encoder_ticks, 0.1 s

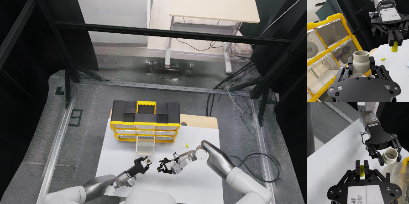R joints 59 50 -91 -92 28 -32 53, 278 -24 175, -36 82 -44, 75 54 39, 8. L joints -17 49 83 -89 14 -44 44, 317 51 167, 60 -75 27, -60 -65 -47, 33. Camera 56 15 1346, 48 3 -87, 10 -99 2
2721,2612,1017,996,2368,1685,2655,8,1859,2602,2989,1039,2209,1550,2553,33

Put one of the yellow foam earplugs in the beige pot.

2691,2569,1031,1054,2437,1617,2658,8,1842,2609,2994,1061,2203,1497,2533,0
